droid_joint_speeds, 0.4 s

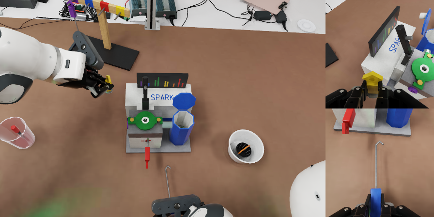R joints 45 16 42 -141 -65 136 132, 99 -74 57, 50 1 -87, 14 -99 6, 20. L joints 56 22 -89 -144 38 176 -5, 437 141 238, 32 -55 -77, -85 -53 2, 21. Camera 12 5 848, 49 -5 -87, 1 -100 7

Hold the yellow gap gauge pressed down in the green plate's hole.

[0.17, 0.10, -0.18, 0.04, -0.10, 0.01, 0.10, 1.00, -0.76, 0.29, 0.47, 0.16, 0.14, 0.22, 0.36, 1.00]
